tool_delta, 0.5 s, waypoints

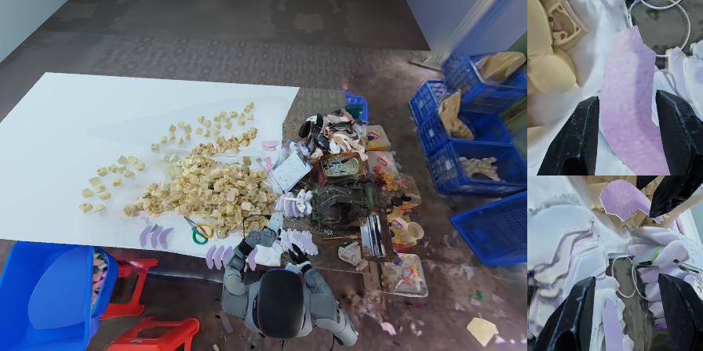R 136 1024 146, -48 35 80, 31 -79 53, 37. L 63 1020 235, 27 86 43, 92 -10 -37, 31. Camera 1109, 0 89 46, 100 0 0

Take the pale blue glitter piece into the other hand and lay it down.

R507504502497504485499 L518506496501502495490
